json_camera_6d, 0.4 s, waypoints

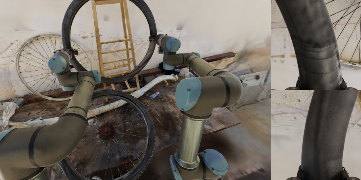R 138 -404 978, -26 -49 83, -97 15 -21, 44. L -453 -272 871, -26 -49 83, -96 14 -22, 44. Camera 908, -4 -74 -67
{"right": {"position": [0.138, -0.404, 0.978], "rotation": [0.022, 0.855, 0.517, -0.965, 0.153, -0.212], "gripper": 0.044}, "left": {"position": [-0.453, -0.272, 0.871], "rotation": [0.009, 0.858, 0.513, -0.965, 0.142, -0.222], "gripper": 0.044}}

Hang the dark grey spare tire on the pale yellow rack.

{"right": {"position": [0.138, -0.400, 0.982], "rotation": [0.026, 0.861, 0.507, -0.963, 0.158, -0.218], "gripper": 0.005}, "left": {"position": [-0.453, -0.268, 0.877], "rotation": [0.010, 0.861, 0.508, -0.965, 0.142, -0.222], "gripper": 0.006}}
